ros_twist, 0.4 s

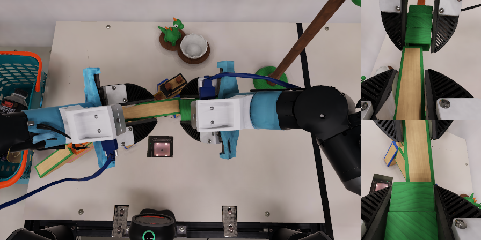R 277 -32 221, 23 71 -67, 92 6 38, 42. L 265 42 244, 34 -77 -53, -91 -13 -39, 31. Camera 117 -22 690, 28 1 -96, 1 -100 0

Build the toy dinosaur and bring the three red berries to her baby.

right_twist: {linear: {x: 0.007, y: 0.006, z: -0.003}, angular: {x: 0.00, y: 0.00, z: 0.00}}
right_gripper: {position: 0.000}
left_twist: {linear: {x: 0.002, y: 0.002, z: 0.000}, angular: {x: 0.00, y: 0.00, z: 0.00}}
left_gripper: {position: 0.000}
